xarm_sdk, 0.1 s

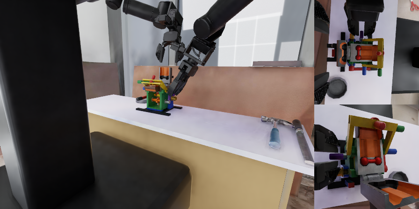R 300 -88 93, -14 49 -86, 99 4 -14, 19. L 386 -7 229, -30 -1 -96, -6 100 1, 80. Camera -368 -459 231, 80 55 -25, 57 -82 0
right.set_servo_cartesian([300.1, -87.7, 92.7, -171.0, -29.4, 87.9])
right.set_gripper_position(197)
left.set_servo_cartesian([386.1, -7.3, 228.9, 179.4, -17.2, -176.6])
left.set_gripper_position(820)

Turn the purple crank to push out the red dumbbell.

right.set_gripper_position(145)
left.set_servo_cartesian([386.2, -7.1, 228.9, 179.4, -17.2, -176.6])
left.set_gripper_position(819)
